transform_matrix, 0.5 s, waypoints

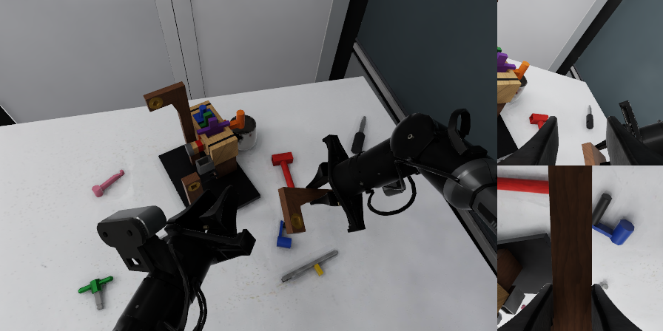R 338 -223 160, 24 42 -88, -96 -1 -27, 24. L 284 -46 289, 86 -49 -13, -34 -74 58, 35. Camera 81 -54 646, 57 -9 -81, -16 -99 0
right matrix: 0.120 -0.964 0.239 0.338 -0.910 -0.010 0.415 -0.223 -0.398 -0.267 -0.878 0.160; gripper: 0.024
left matrix: 0.383 -0.337 0.860 0.284 0.458 -0.739 -0.494 -0.046 0.802 0.583 -0.129 0.289; gripper: 0.035

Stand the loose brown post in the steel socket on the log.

right matrix: -0.053 -0.952 0.300 0.337 -0.805 0.219 0.552 -0.154 -0.591 -0.212 -0.778 0.216; gripper: 0.000
left matrix: 0.382 -0.338 0.860 0.284 0.457 -0.740 -0.494 -0.046 0.803 0.582 -0.128 0.289; gripper: 0.034
